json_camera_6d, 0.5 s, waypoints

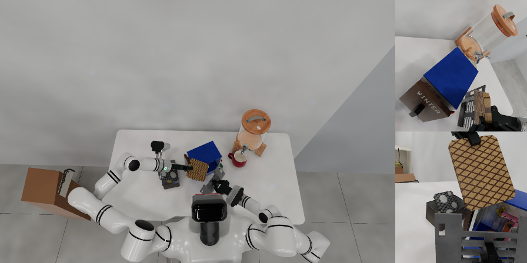R 98 282 1288, -63 -26 73, 59 -77 24, 14. L -38 179 1170, 71 18 68, 69 3 -72, 10. Camera 1396, 0 -50 -87
{"right": {"position": [0.098, 0.282, 1.288], "rotation": [-0.502, -0.581, -0.641, 0.587, -0.773, 0.241], "gripper": 0.014}, "left": {"position": [-0.038, 0.179, 1.170], "rotation": [0.145, -0.984, 0.102, 0.690, 0.027, -0.724], "gripper": 0.010}}

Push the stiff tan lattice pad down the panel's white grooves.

{"right": {"position": [0.098, 0.282, 1.288], "rotation": [-0.503, -0.580, -0.640, 0.586, -0.774, 0.241], "gripper": 0.000}, "left": {"position": [-0.001, 0.174, 1.159], "rotation": [0.494, -0.863, 0.106, 0.754, 0.364, -0.547], "gripper": 0.000}}
